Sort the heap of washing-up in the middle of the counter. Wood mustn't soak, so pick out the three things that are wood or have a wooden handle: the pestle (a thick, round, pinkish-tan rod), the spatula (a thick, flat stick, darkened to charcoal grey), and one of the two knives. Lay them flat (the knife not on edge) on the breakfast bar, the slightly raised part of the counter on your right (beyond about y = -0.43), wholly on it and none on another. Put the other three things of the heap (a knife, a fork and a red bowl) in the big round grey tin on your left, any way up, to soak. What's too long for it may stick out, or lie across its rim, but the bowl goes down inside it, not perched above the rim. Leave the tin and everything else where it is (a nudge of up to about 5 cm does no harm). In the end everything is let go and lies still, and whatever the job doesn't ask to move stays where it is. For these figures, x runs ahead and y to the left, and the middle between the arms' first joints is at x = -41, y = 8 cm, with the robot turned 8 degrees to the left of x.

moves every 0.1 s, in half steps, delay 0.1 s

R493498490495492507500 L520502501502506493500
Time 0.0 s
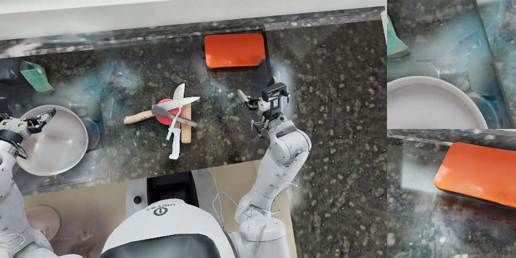C584 R570687305463527589593504538121e577711184 L397680281510557581599498489121e391690166

R488498481494484514500 L537504501502512485500
R486496470488476522500 L562510502502522473500e499498490
R479498457480468529500 L579514503501528466500e498498491
R477496448473460533500 L599522501496532460500
R474496442469454534500e593460498 L616522505495536453500
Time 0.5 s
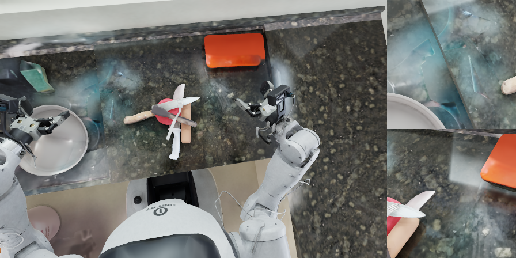C584 R563686297438526574579527556121e584709185 L412682282537551578593478471121e392690166

R477496448469458528500e598452497 L623520506492538450500
R478506452468462521500 L622520505488536451500e513510537
R480504464474472516500 L609516506486532458500e506502538
R488500475481480512500e554460499 L593518504484528465500
R493500487491490505500e556458489 L572512504487520474500
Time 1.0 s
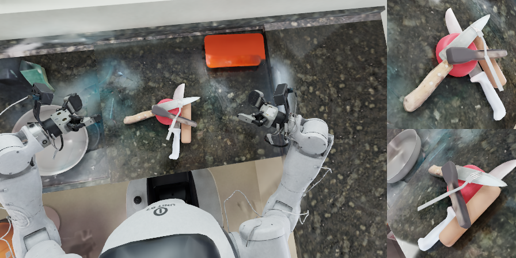C584 R557684285413523543548557566121e600701186 L442686282576534556563441450121e396694174

R500510494496496498500 L555510504489514483500
R500508497 L527504502495508491500e494494514
Re511490498 L510502502e487492504
Re510490496
hold
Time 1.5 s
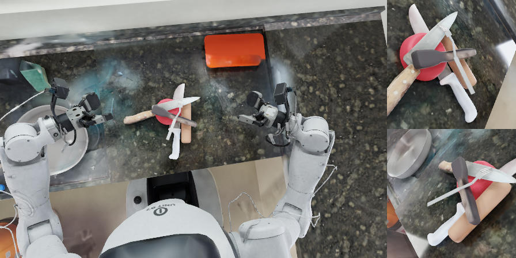C584 R557684284411523540545559566121e607696185 L451687283584528547552432449121e397694178

hold
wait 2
L516506496500502508492
L533514491498504518492
L560520483497506532480
L577526478495508542484
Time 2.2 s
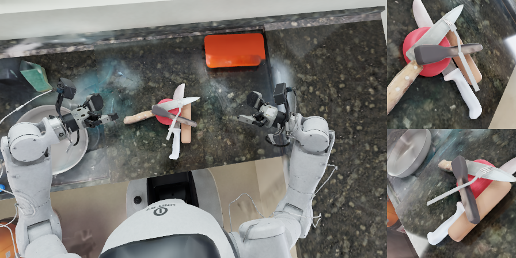C584 R557685284411523540545559566121e608695185 L455690282581537546558436450111e397693181

L600532467491510552470e481470556
L612536465486508559478e488460590
L618536462482506560467
L617532465479504560478
L619538467476500557469e566422663
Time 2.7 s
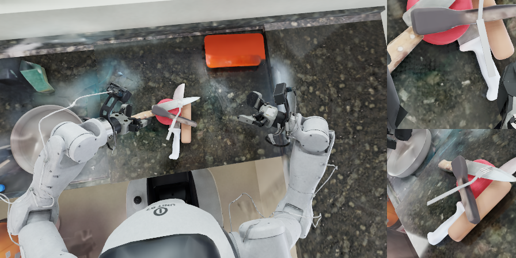C584 R557685284411523540545559566121e608695185 L478701275553577535582464456066e398685200

L614546471472496556479e570366673
L582558479477496549478
L554560491486496540488
L533558491491496519493
L516548496497500508500
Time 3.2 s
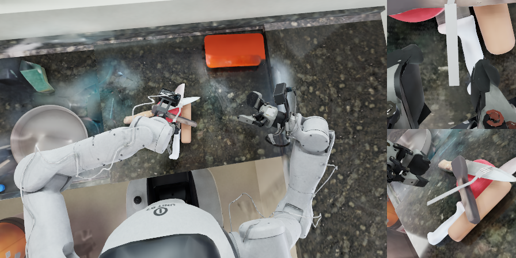C584 R557685284411523540545559566121e608695185 L500714269518597519593490465032e415666230

L504528499e503494503
L503510497e500488506
hold
hold
hold
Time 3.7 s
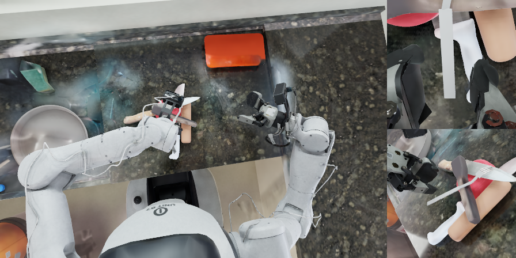C584 R557685284411523540545559566121e608695185 L501719268516597517593491465031e418665231

hold
L500512500
L500526500
L500540497
L502544496e499504499
L504544496e500500500
L500540500
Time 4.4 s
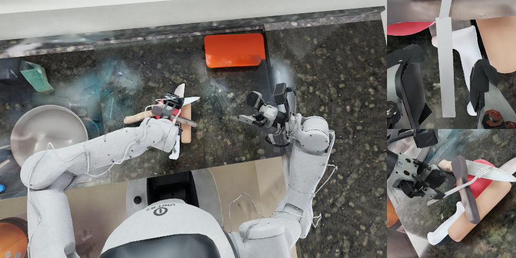C584 R557685284411523540545559566121e608695185 L502726268516597518593491465031e418667230

L501532499
L503526494
L503512497500500500469
L503504497500500500469
L503500500500500500482
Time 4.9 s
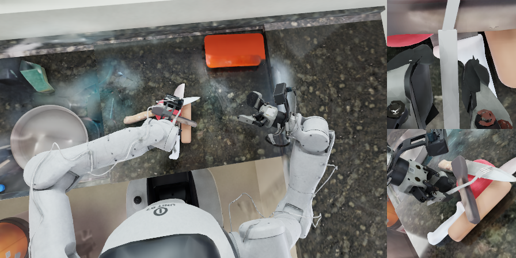C584 R557685284411523540545559566121e608695185 L502732268515597518593492465015e418669230

L501500499500500500489
L501500499500500500489
L501500499500500500489
L499488499
L497476497
L493458501
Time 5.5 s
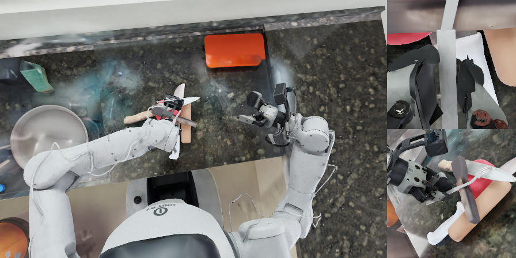C584 R557685284411523540545559566121e608695185 L502731268515597517593492465012e418668230

L491446502e484454515
L490436504e481444518
L488432508
L493458504
L497484503
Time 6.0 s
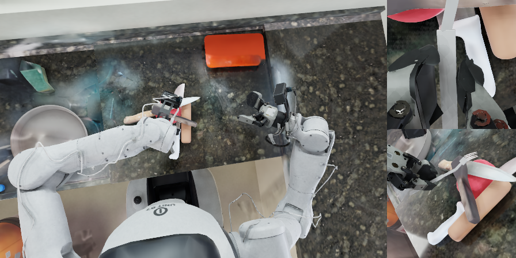C584 R557685284411523540545559566121e608695185 L500719268515597518593492465012e415659233

hold
hold
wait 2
L482500495
L463502493501498499490
Re527474491 L438504489
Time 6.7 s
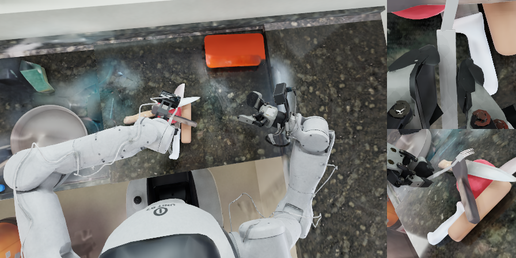C584 R557685284411523540545559566121e608695185 L497718268515597518593492465012e412657231

Re533468489 L421506486504498499490e425486463
R500506497 L397508483506498500490e407482447
L381508480506498503490
L372510477506496503490
Re523474492 L372510477506496500490
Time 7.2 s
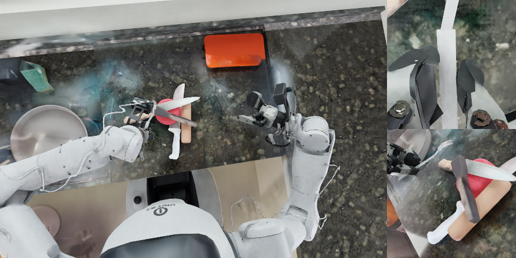C584 R557685284411523540545559566121e611692183 L473720263515597522594493467012e392655218

Re526472493 L372510477506494500490
R499504499 L371510475506490500490
L371510475506488500490
L369510476504484502490
R486504499502494493495 L369510476504482502490
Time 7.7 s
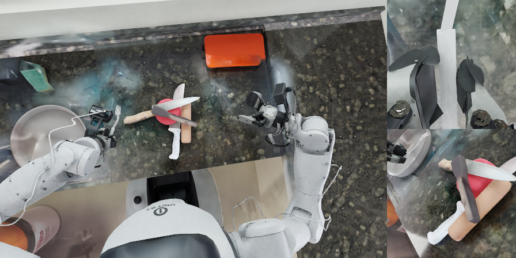C584 R556685284411523540545559566121e614688183 L441722258513595528596495473012e373649191

R472512496501488486495 L369510476506480503490e475462390
R452520492501480475488e534456540 L368512475506476503490
R439528493503474465490e540444555 L369512474504474502490
R423536490503466453481 L365512475503470503490
R411540489503464448486 L364512479504468504490
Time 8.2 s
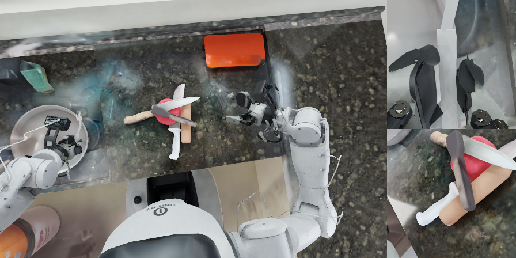C584 R546690282413542526546549574106e618681192 L409724252506594534600497492012e368639167

R407538488505464444479 L366518476504470504490
R406538489508466444486 L368520475504470504490
R398530493509468445478 L388538479503474503490
R393532493509470445485e410506632 L406556484503480503490
R391538491512472445478e417462631 L440570485500486503490
